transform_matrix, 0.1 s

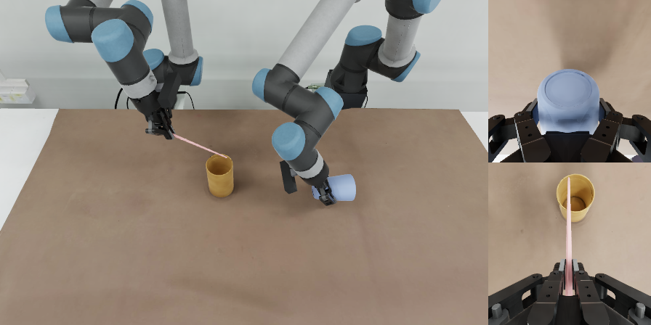R 496 -234 234, 1 22 -98, 99 -12 -1, 7. L 584 219 90, -5 54 -84, -100 -9 0, 65. Camera 1052 -37 870, -58 1 -81, 0 100 1
right matrix: 0.122 0.993 0.013 0.496 0.969 -0.121 0.217 -0.234 0.217 -0.014 -0.976 0.234; gripper: 0.007
left matrix: 0.070 -0.996 -0.049 0.584 -0.840 -0.085 0.535 0.219 -0.537 0.003 -0.843 0.090; gripper: 0.065

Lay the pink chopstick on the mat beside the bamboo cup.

right matrix: 0.069 0.998 0.006 0.488 0.944 -0.067 0.324 -0.230 0.324 -0.017 -0.946 0.216; gripper: 0.000
left matrix: 0.078 -0.996 -0.032 0.577 -0.928 -0.084 0.364 0.195 -0.365 0.001 -0.931 0.092; gripper: 0.025
